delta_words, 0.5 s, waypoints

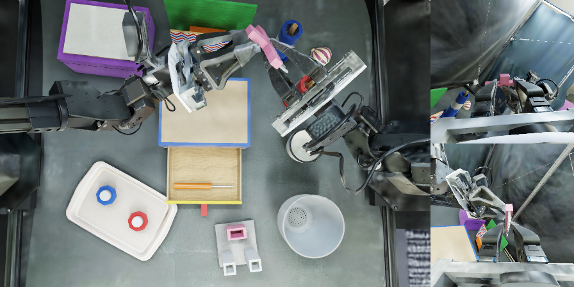R 95 419 174, -73 -9 68, 60 -55 58, 10. L 59 411 181, 85 -35 40, 8 -67 -74, 40. Camera 700, 3 100 8, 100 -3 0

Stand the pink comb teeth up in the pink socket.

R up 34 away 3 tipnear 4 ccw 6 tipright 1 close 10 L left 31 down 12 near 14 tipaway 0 open 1
